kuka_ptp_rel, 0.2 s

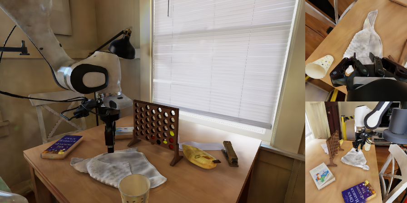R joints 5 9 -2 -139 2 149 38, 493 24 121, 0 2 -100, 61 80 2, 55. Camera 181 -494 446, 70 67 -24, 70 -72 1

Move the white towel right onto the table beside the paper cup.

PTP_REL {A1 0.54, A2 3.62, A3 -0.15, A4 1.14, A5 0.20, A6 2.14, A7 1.73}
GRIP(55.6)
